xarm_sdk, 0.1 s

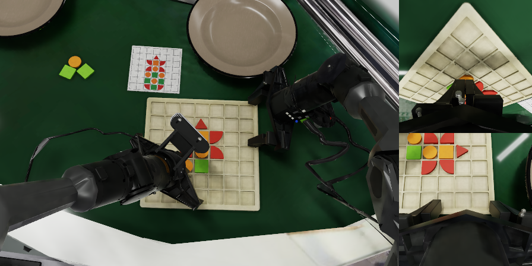R 368 -108 21, -5 51 -86, 100 10 0, 76. L 244 25 36, 35 -29 -89, 64 77 1, 0. Camera -7 -1 865, 37 0 -93, 12 -99 5
right.set_servo_cartesian([368.4, -107.6, 20.8, -179.8, -30.9, 95.6])
right.set_gripper_position(772)
left.set_servo_cartesian([244.4, 25.5, 35.9, 179.6, 27.3, 139.8])
left.set_gripper_position(0)

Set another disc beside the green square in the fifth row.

right.set_servo_cartesian([359.8, -110.4, 4.9, -176.8, -29.6, 93.9])
right.set_gripper_position(770)
left.set_servo_cartesian([248.4, 17.1, 51.7, 180.3, 30.7, 139.1])
